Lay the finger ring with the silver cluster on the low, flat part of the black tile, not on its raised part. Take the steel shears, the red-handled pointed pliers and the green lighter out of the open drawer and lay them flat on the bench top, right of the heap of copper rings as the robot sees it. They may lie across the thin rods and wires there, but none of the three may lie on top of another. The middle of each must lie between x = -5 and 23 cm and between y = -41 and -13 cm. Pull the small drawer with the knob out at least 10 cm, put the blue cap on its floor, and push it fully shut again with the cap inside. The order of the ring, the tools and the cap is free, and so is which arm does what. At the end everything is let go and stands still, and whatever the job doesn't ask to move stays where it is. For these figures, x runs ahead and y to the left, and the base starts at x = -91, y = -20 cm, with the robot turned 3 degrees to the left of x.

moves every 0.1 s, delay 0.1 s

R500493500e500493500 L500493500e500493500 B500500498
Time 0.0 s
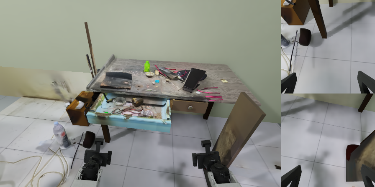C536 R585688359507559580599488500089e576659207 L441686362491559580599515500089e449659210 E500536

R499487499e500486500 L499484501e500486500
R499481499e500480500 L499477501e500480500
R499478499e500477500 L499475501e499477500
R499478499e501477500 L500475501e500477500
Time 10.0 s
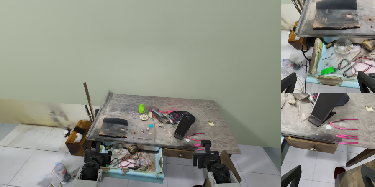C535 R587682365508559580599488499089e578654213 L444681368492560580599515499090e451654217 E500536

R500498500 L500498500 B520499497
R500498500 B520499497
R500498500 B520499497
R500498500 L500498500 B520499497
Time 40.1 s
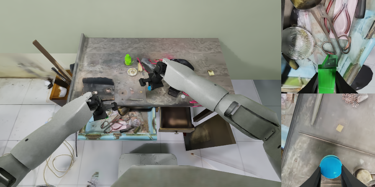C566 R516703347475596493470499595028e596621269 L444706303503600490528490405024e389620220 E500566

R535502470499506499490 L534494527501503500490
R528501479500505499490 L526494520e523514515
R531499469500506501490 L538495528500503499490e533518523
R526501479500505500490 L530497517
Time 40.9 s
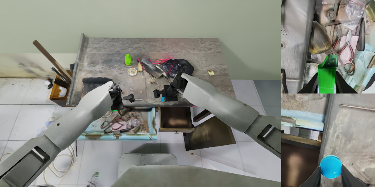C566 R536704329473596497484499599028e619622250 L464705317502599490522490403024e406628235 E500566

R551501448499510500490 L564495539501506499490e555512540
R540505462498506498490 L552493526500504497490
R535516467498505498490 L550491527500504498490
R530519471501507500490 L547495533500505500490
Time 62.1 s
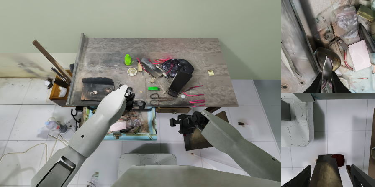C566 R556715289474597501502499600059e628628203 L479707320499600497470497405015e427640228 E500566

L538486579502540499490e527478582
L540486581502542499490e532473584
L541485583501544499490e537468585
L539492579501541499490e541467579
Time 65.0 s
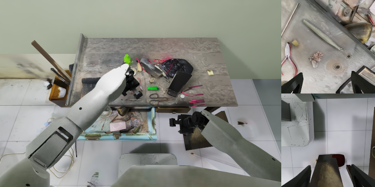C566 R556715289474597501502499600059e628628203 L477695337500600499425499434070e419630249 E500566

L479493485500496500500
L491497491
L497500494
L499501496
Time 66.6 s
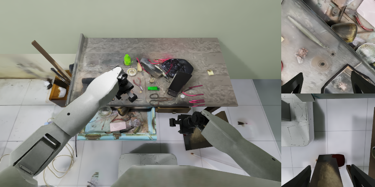C566 R556715289474597501502499600059e628628203 L472692334500600499427500432070e412628245 E500566

hold
hold
hold
hold
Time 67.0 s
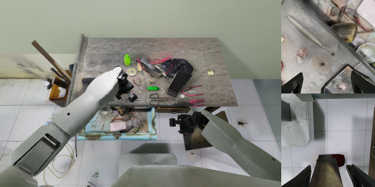C566 R556715289474597501502499600059e628628203 L472692334500600499427500432070e412628245 E500566

done
